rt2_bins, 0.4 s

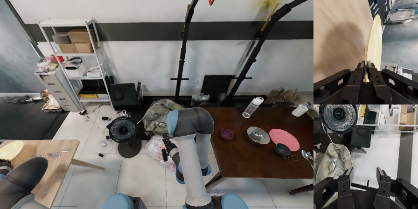R 433 28 174, 85 40 -34, 30 14 94, 45. L 271 1144 127, 56 67 -49, 32 37 87, 5. Camera -49 71 1048, 69 1 -72, 0 -100 -1

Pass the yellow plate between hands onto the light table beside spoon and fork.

0 128 128 128 128 128 128 119 131 132 100 118 137 128 255
